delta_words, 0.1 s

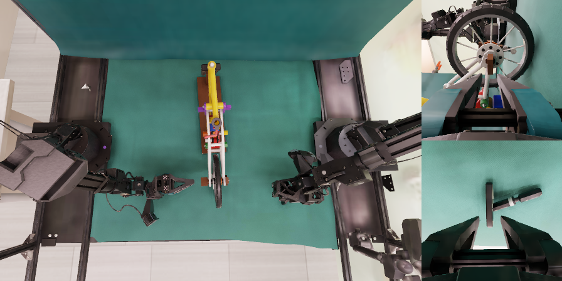R 270 757 -33, -13 94 -32, 99 8 -15, 29. L -52 707 21, 100 1 7, -1 100 -4, 20. Camera 793, 2 97 22, 100 -2 0

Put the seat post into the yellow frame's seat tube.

R left 1 down 3 near 1 tipaway 0 L right 0 tipaway 0 open 1
